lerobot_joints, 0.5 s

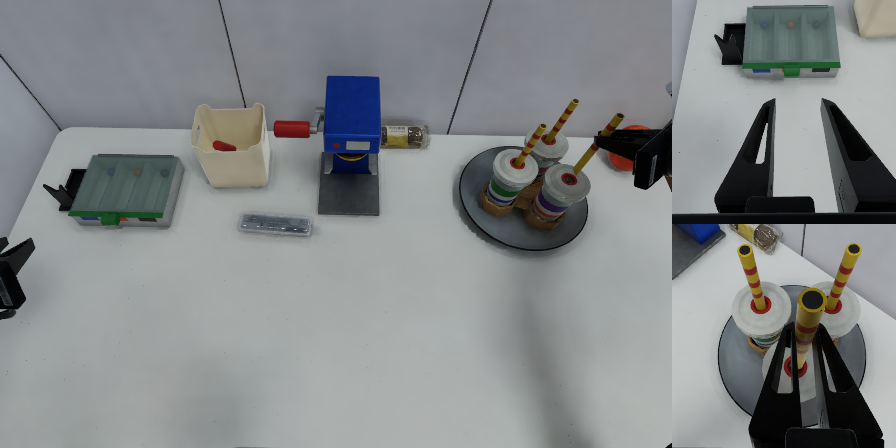R joints -19 114 -103 36 48 -39, 459 -351 216, 67 56 -50, 65 -76 1, 10. L joints 23 66 -49 14 -20 12, 272 386 212, 86 0 -50, 0 -100 0, 29. Camera 56 0 656, 50 2 -86, 3 -100 0
{"right_j1.pos": -18.9, "right_j2.pos": 114.0, "right_j3.pos": -102.8, "right_j4.pos": 35.7, "right_j5.pos": 48.0, "right_j6.pos": -39.4, "right_grip.pos": 11, "left_j1.pos": 23.0, "left_j2.pos": 65.6, "left_j3.pos": -48.5, "left_j4.pos": 14.1, "left_j5.pos": -19.8, "left_j6.pos": 12.3, "left_grip.pos": 30}

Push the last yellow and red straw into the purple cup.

{"right_j1.pos": -18.9, "right_j2.pos": 113.3, "right_j3.pos": -100.1, "right_j4.pos": 33.6, "right_j5.pos": 48.1, "right_j6.pos": -39.5, "right_grip.pos": 0, "left_j1.pos": 23.6, "left_j2.pos": 65.3, "left_j3.pos": -47.8, "left_j4.pos": 13.4, "left_j5.pos": -20.0, "left_j6.pos": 12.5, "left_grip.pos": 31}
